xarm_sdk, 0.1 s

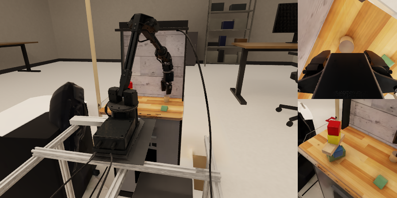R 349 -115 63, -1 0 -100, -88 -47 1, 51. Camera -522 -177 341, 92 16 -35, 17 -99 -1
arm.set_servo_cartesian([348.8, -115.3, 63.2, 179.7, 0.3, -62.2])
arm.set_gripper_position(839)

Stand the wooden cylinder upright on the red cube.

arm.set_servo_cartesian([349.5, -119.3, 59.8, 179.2, -0.1, -61.8])
arm.set_gripper_position(850)
